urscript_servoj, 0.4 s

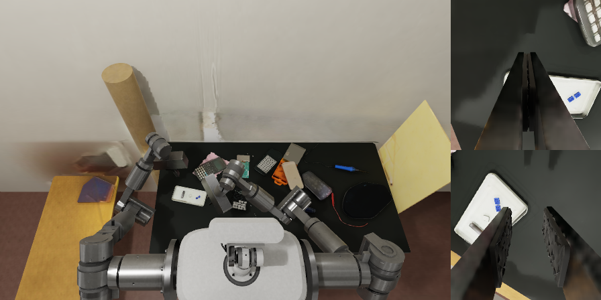R joints 150 -113 -135 -77 33 112 123, 361 102 106, 18 23 -96, -83 -49 -28, 23. L joints -123 -87 122 -102 -34 120 -45, 510 269 88, 0 -18 -98, -3 -98 18, 0. Camera -118 48 1316, 53 -1 -85, -1 -100 1
servoj([2.6151, -1.9656, -2.3491, -1.3496, 0.5676, 1.9583, 2.1538]) # right
rq_move(191) # right
servoj([-2.1545, -1.5172, 2.1270, -1.7716, -0.5872, 2.0867, -0.7874]) # left
rq_move(255) # left

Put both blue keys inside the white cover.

halt
